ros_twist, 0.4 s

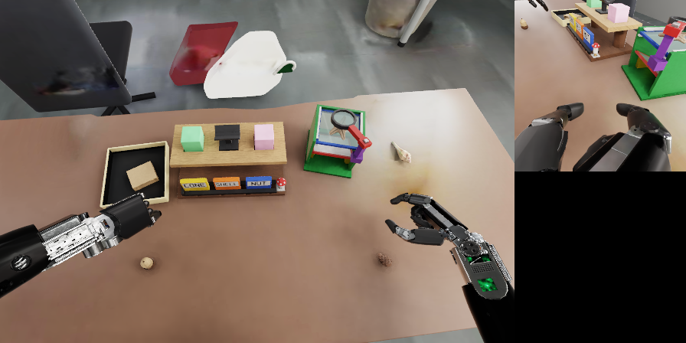R 290 -351 98, 50 76 -42, 85 -52 7, 41, tips 15 18 149, 1 79 146, -6 34 78, -21 38 75, -39 42 75. L 345 227 79, 44 17 -88, 39 -92 2, 67, tips -46 -2 141, -34 87 137, -20 31 71, -5 35 68, 12 40 69. Camera 134 -23 667, 46 -6 -89, -12 -99 0

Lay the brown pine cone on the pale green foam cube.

right_twist: {linear: {x: -0.181, y: -0.021, z: -0.098}, angular: {x: -0.55, y: 0.38, z: 0.56}}
right_gripper: {position: 0.050}
right_thumb: {thumb_x: 0.000, thumb_y: -0.002, thumb_z: 0.000}
right_index: {index_x: 0.000, index_y: 0.003, index_z: 0.000}
right_middle: {middle_x: 0.000, middle_y: 0.000, middle_z: 0.000}
right_ring: {ring_x: 0.000, ring_y: 0.000, ring_z: 0.000}
right_little: {little_x: 0.000, little_y: 0.000, little_z: 0.000}
left_twist: {linear: {x: -0.208, y: -0.024, z: 0.004}, angular: {x: 0.10, y: -0.22, z: -0.39}}
left_gripper: {position: 0.052}
left_thumb: {thumb_x: 0.000, thumb_y: 0.016, thumb_z: 0.000}
left_index: {index_x: 0.001, index_y: -0.014, index_z: 0.000}
left_middle: {middle_x: 0.000, middle_y: 0.000, middle_z: 0.000}
left_ring: {ring_x: 0.000, ring_y: 0.000, ring_z: 0.000}
left_little: {little_x: 0.000, little_y: 0.000, little_z: 0.000}
